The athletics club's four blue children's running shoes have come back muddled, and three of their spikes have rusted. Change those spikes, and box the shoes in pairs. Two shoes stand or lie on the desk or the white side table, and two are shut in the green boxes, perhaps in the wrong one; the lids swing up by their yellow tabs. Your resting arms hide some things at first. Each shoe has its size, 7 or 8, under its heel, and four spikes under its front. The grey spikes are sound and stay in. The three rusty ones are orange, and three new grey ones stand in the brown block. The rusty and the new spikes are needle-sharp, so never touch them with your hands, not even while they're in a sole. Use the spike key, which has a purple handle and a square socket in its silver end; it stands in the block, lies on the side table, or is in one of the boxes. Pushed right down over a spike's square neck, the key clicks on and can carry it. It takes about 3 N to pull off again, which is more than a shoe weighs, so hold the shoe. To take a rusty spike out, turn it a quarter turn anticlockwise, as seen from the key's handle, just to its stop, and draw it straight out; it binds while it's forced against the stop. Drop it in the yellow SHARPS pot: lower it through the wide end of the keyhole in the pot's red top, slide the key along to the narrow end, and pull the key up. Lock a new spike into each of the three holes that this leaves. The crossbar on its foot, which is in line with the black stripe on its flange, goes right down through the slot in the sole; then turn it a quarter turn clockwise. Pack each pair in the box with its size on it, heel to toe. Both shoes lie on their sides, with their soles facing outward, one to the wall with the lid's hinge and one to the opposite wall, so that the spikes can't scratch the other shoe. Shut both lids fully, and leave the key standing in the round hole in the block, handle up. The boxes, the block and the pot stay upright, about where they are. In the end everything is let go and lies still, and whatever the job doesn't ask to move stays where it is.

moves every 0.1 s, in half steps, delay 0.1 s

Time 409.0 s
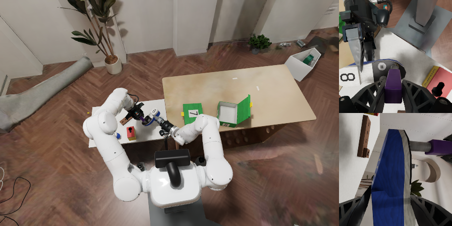C562 R458800403420500561490401486056e544729354 L442782391529595495426520436020e420674327

L498492502496484500490e475508492
L496482502496486498490
L494476503
R504504500 L489460507
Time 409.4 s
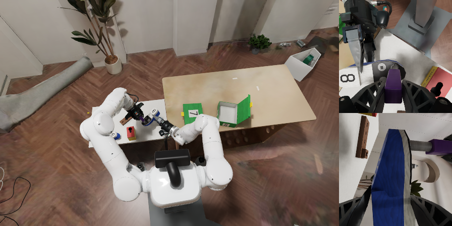C562 R458799403420499560491401486055e544729354 L442781390530595494427519434020e416675325

R504506500500502498460 L485448507
R504502502500502498460 L487462507e484492482
R502502502500500500460 L491484505e483500488
L498496504
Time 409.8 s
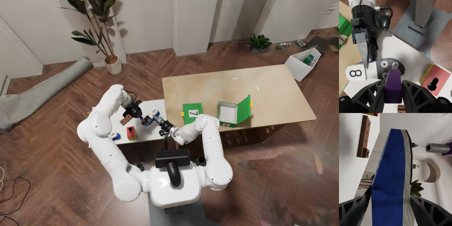C562 R458799403420500561490401486054e544729354 L440774391531595495428520434020e415673323

L496500502
L494500499
L496500502
hold
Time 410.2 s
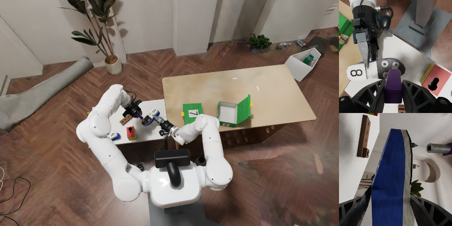C562 R458799403420500561490402486054e545728354 L440774391531595495428520434020e415674323

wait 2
R528496501484504500490 L482506520499486508490
R554494503468508503490 L464514539497472514490
R571488511462510502490 L457524546497468514490
R569488511464510502490 L457530548499468514490
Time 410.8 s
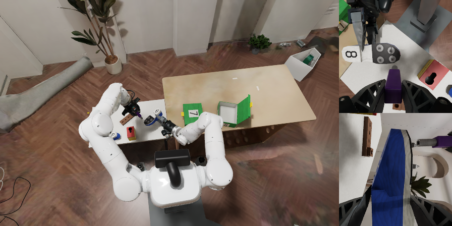C562 R466799403423510562491401505054e551722355 L434776397524597499438515423020e417676326

R569486509463512504490 L459536546499468514490
R569488509463512504490 L459538546499468514490
R567488509465512505490 L460544544499468512490
R567488509468514503490 L462548544499470512490
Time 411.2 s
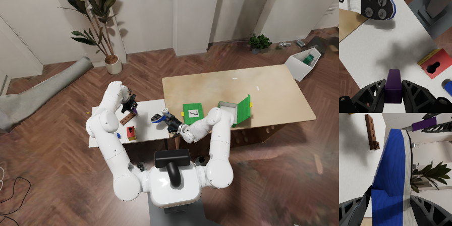C562 R480798404427525564495405531054e561712354 L426782407515599503457510410020e420682332

R542490504480510502490 L475534526499482508490
R540490506480510504490 L477536526501482506490
R548496503472512503490 L470542537503474508490
R543492508480512502490 L475540528501480508490
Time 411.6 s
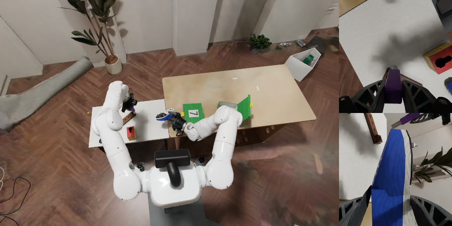C562 R490798405432536564499412548054e569704352 L420789414508599507472509404020e423690337

R540490506482512504490 L477544526499482506490
R548494503476514504490 L471550533501476508490
R546492504480512502490 L475548528501480506490
R546488504478514504490 L486556519502486504490
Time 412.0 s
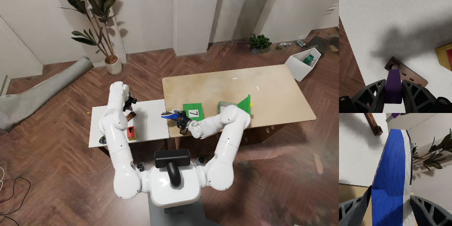C562 R497797406436543564505419559054e575699349 L415796420503600508484508402020e425700341

R558494504469518505490 L486566519502488504490
R542490506482514504490 L495550510500492502490
R539490508484514502490 L502524500
R552496501474520503490 L504502500
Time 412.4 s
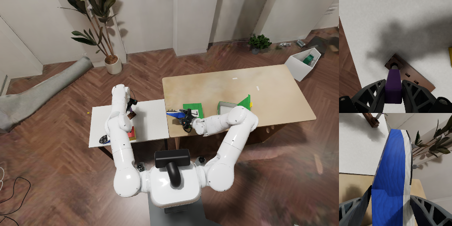C562 R507797406442554562514432572054e582694343 L412806422500600509492509401020e427710343

R567490509471524505490
R566488506471524505490
R565490508474526503490
R564490508474528501490
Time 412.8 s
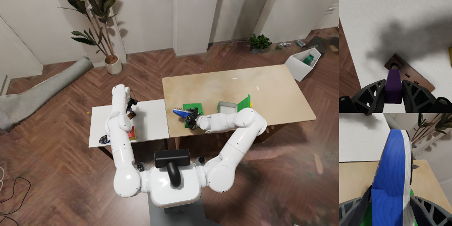C562 R521797407452565559529449581054e588689338 L412806422500600509492509401020e427710343

R564492506474528503490
R564492508476528504490
R567494511476530502490
R565492508478530502490
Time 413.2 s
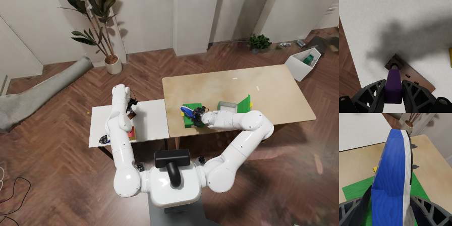C562 R535797408463576553546465582054e592686333 L412806422500600509492509401020e427710343

R565492508480530500490
R567494509478532500490
R565494510480532500490
R565494510482534500490
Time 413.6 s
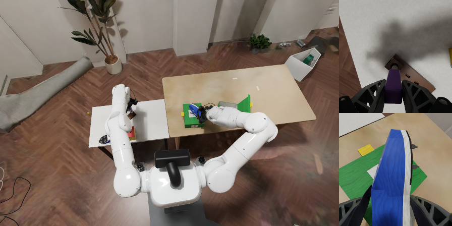C562 R549797409475584547564478574054e594684330 L412806422500600509492509401020e427710343

R564496508482534500490
R564498508482534498490
R565498510484534496490
R565498510484534496490
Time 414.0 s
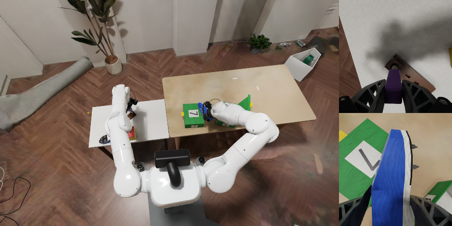C562 R562797410488591540580485558054e594683329 L412806422500600509492509401020e427710343

R564498508486534497490
R564500508486536497490
R562502508486536495490
R563502510489534493490
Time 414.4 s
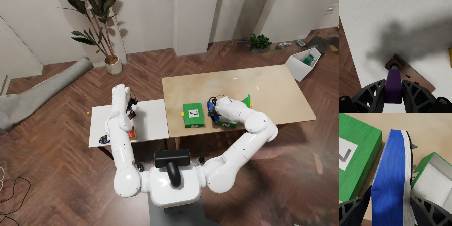C562 R576798410500595531592488537054e593684330 L412806422500600509492509401020e427710343

R562504508491534493490
R564504508491536493490
R562504508491536491490
R563504510493536491490
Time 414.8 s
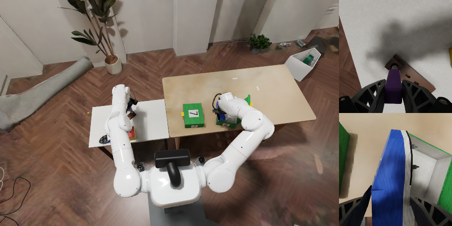C562 R590798411513597523598484513054e591686334 L412806422500600509492509401020e427710343

R558506508493532491490
R550506507495528491490
R538506506497522492490
R520504504498512496490
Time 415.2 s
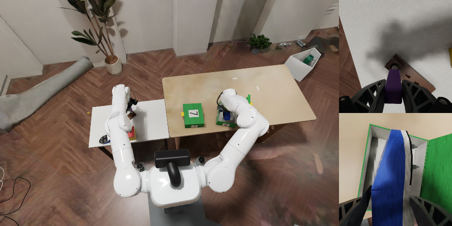C562 R599799412522596516598479495054e588688338 L412806422500600509492509401020e427710343

R516502502498510498490
R518502502498512498490
R520502504498510496490e481502514
R516502502498508498490e481500514
